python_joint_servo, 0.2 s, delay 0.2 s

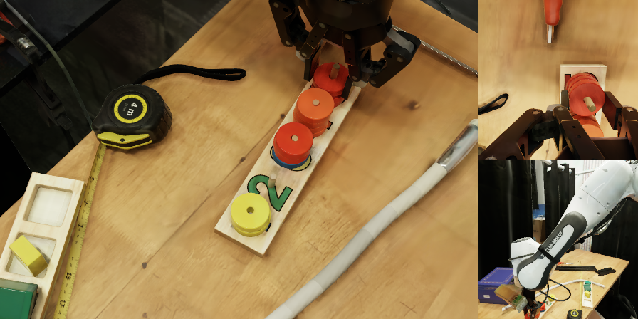R joints 24 25 5 -116 -4 141 109, 526 296 49, 0 0 -100, 98 22 0, 35. Camera 708 -32 568, -32 34 -89, 73 69 0
arm.servo_j([0.422, 0.440, 0.092, -2.018, -0.077, 2.454, 1.901])
arm.gripper.move(0.035)

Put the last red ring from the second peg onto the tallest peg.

arm.servo_j([0.423, 0.446, 0.091, -2.018, -0.078, 2.459, 1.902])
arm.gripper.move(0.006)
